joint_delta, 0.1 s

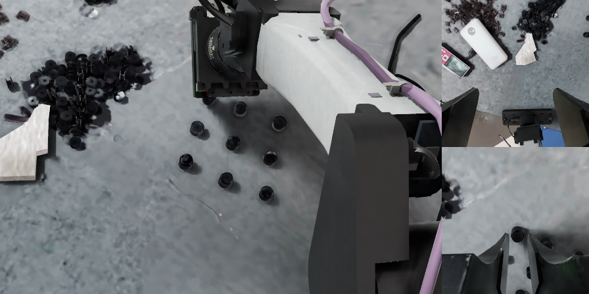R joints 23 115 79 -26 0 0, 411 -3 31, 43 18 -89, 40 -92 0, 22. L joints 10 86 110 -86 6 10, 282 221 304, 47 -1 -88, -3 -100 0, 87. Camera -1 19 677, 46 -7 -89, 25 -94 21

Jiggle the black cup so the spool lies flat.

R500501500500500500488
